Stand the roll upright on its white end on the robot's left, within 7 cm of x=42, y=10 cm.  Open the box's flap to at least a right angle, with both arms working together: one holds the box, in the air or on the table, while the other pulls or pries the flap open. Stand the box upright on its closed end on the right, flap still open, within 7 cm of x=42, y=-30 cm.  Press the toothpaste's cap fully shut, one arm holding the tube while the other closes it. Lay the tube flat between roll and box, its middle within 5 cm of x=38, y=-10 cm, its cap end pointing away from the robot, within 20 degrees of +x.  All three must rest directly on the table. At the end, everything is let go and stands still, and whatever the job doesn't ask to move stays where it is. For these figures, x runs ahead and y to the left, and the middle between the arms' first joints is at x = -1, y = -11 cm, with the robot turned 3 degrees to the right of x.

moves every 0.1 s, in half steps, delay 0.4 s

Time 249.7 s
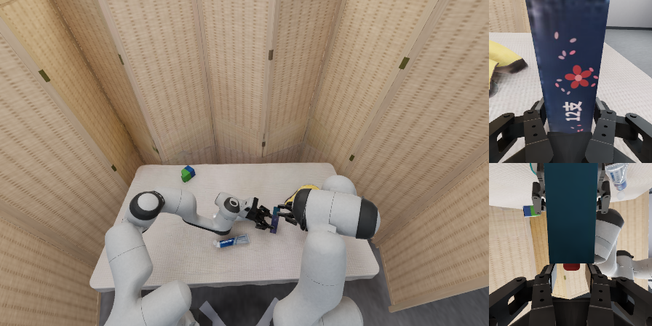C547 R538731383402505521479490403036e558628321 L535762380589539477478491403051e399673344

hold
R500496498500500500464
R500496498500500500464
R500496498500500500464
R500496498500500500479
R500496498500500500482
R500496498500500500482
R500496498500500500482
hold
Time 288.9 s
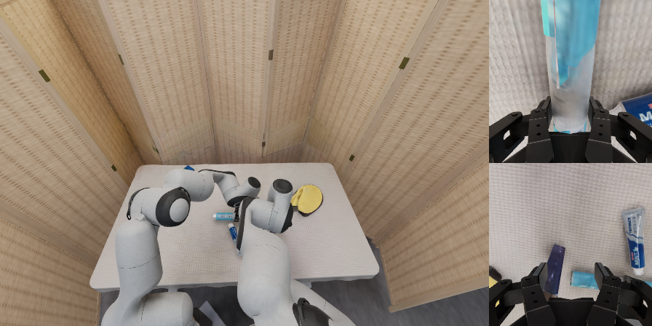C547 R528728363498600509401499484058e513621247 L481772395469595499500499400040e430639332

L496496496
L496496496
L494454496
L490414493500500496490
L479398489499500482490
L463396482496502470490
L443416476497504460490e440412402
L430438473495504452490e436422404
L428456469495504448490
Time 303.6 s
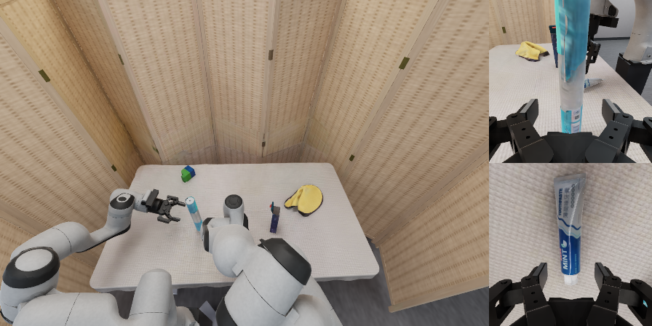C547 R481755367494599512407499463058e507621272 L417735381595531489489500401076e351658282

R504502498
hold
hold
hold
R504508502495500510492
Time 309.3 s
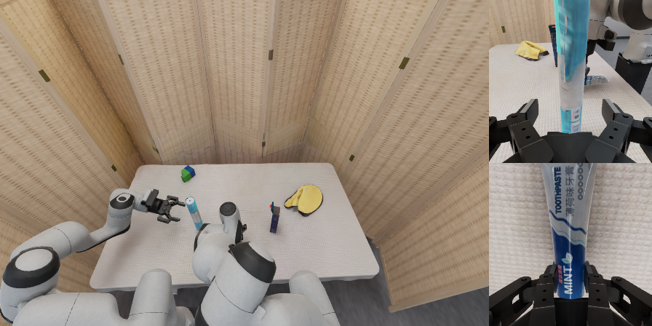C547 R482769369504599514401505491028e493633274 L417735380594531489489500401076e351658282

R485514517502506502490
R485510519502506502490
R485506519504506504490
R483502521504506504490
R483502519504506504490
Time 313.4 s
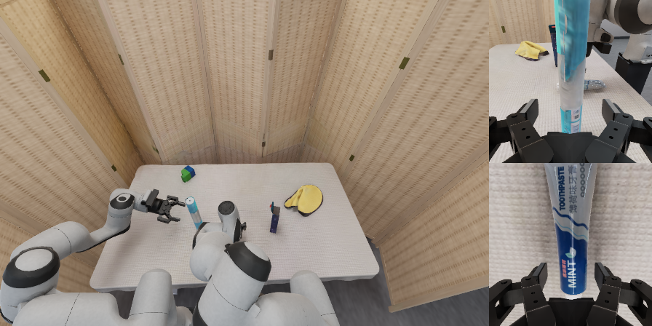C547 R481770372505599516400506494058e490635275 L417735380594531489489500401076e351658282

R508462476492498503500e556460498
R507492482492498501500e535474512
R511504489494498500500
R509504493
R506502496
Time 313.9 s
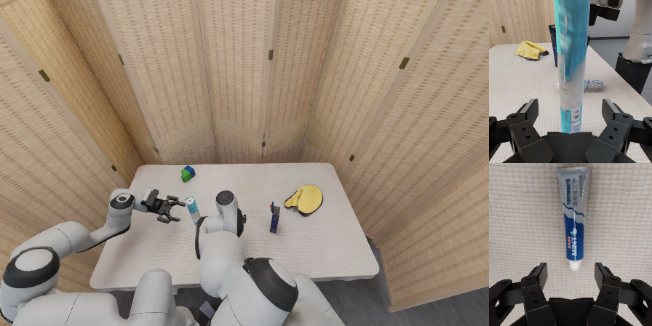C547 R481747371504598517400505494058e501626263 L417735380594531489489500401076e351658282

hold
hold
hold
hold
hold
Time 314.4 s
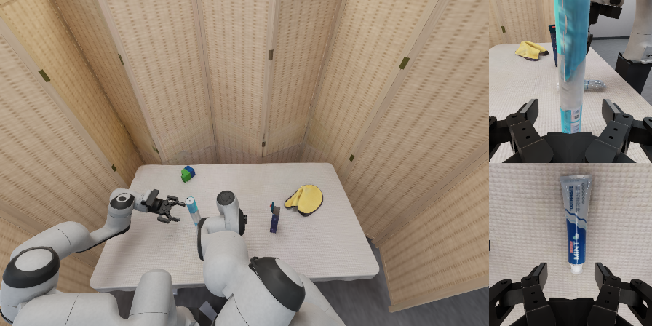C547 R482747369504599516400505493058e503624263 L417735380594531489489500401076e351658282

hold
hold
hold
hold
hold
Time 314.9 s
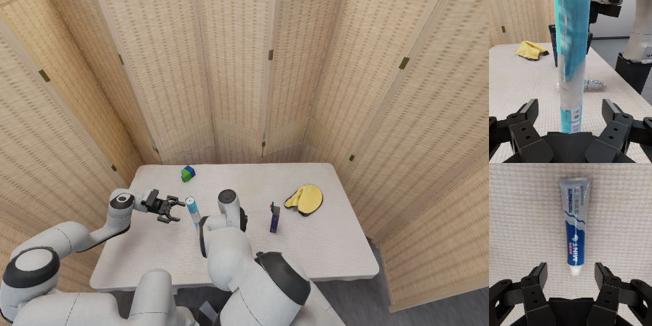C547 R482747369503599514400504493058e506622265 L417735380594531489489500401076e351658282

hold
hold
hold
hold
hold
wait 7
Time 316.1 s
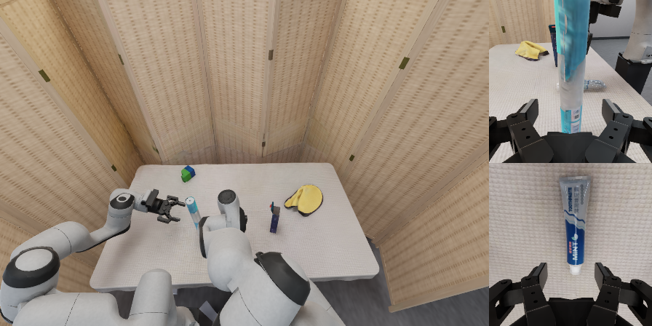C547 R482747369503599514400504493058e505622265 L417735380594531489489500401076e351658282

done
